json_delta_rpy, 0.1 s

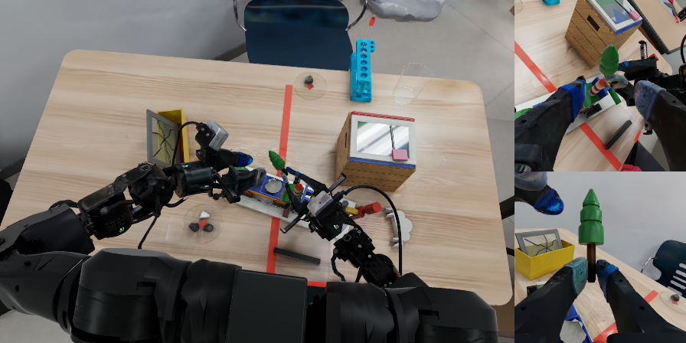R 280 2 184, 64 75 18, 72 -66 22, 7. L 266 62 228, 45 -81 -38, -67 -59 46, 44. Camera -6 22 863, 38 5 -92, 13 -99 0

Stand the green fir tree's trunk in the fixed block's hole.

{"right": {"position": {"x": 0.1, "y": 0.4, "z": 0.0}, "grip": 0.00}, "left": {"grip": 0.48}}
